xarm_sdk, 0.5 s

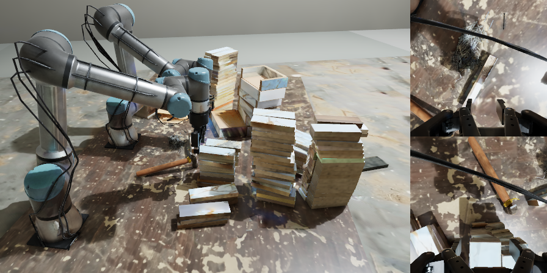R 454 22 171, 0 0 -100, 10 100 0, 79. L 402 296 124, -9 -26 -96, 71 66 -24, 44. Camera 613 -978 819, -12 85 -51, 99 14 0
right.set_servo_cartesian([453.7, 22.5, 171.3, 180.0, 0.0, 174.5])
right.set_gripper_position(767)
left.set_servo_cartesian([401.6, 296.1, 123.7, -165.9, 7.1, 134.5])
left.set_gripper_position(425)

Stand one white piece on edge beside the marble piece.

right.set_servo_cartesian([452.7, 23.1, 163.1, 180.0, -0.1, 174.5])
right.set_gripper_position(372)
left.set_servo_cartesian([422.8, 312.3, 150.0, -153.5, 6.8, 158.5])
left.set_gripper_position(430)
